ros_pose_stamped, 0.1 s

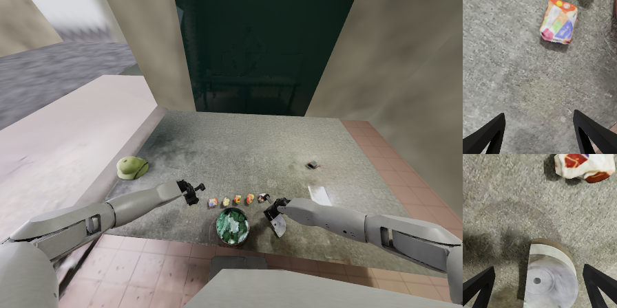R 417 -204 113, 12 9 -99, 58 -81 -1, 88. L 483 323 161, 6 -12 -99, -86 -52 1, 66. Base. Camera 158 60 1047, 63 1 -77, 1 -100 0
right_pose: {position: {x: 0.4165, y: -0.2038, z: 0.1126}, orientation: {x: -0.950, y: -0.304, z: -0.070, w: 0.026}}
right_gripper: {position: 0.0880}
left_pose: {position: {x: 0.4828, y: 0.3225, z: 0.1615}, orientation: {x: 0.869, y: -0.491, z: 0.055, w: 0.038}}
left_gripper: {position: 0.0664}
base: {forward: 0.0000, left: 0.0000, turn_left: 0.000}

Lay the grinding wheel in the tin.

right_pose: {position: {x: 0.4102, y: -0.2107, z: 0.1085}, orientation: {x: -0.948, y: -0.312, z: -0.065, w: 0.028}}
right_gripper: {position: 0.0900}
left_gripper: {position: 0.0671}
base: {forward: -0.0001, left: -0.0002, turn_left: 0.000}
